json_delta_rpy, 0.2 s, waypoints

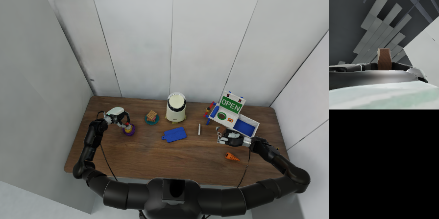R 328 -231 308, -28 50 82, 62 74 -24, 23, tips -42 134 169, -41 182 164, -32 123 100, -54 126 97, -74 129 93. L 463 298 107, -15 -49 -86, 96 -27 -2, 20, tips 10 133 177, 13 175 173, 16 127 110, 35 129 106, 53 131 102. Camera -137 25 1165, 57 4 -82, 6 -100 0

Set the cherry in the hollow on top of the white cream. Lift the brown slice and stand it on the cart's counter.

{"right": {"position": {"x": 0.4, "y": -0.4, "z": 0.0}, "rotation": {"roll": -0.1, "pitch": 0.1, "yaw": 0.0}, "grip": 0.00, "thumb": {"thumb_x": 0.0, "thumb_y": -0.1, "thumb_z": 0.0}, "index": {"index_x": 0.0, "index_y": -0.2, "index_z": 0.0}, "middle": {"middle_x": 0.1, "middle_y": 0.0, "middle_z": -0.2}}, "left": {"position": {"x": -0.9, "y": 0.0, "z": -3.6}, "rotation": {"roll": 0.3, "pitch": -0.1, "yaw": 0.2}, "grip": 0.40, "thumb": {"thumb_x": 0.8, "thumb_y": -4.9, "thumb_z": 1.8}, "index": {"index_x": 0.4, "index_y": 5.6, "index_z": 1.2}}}
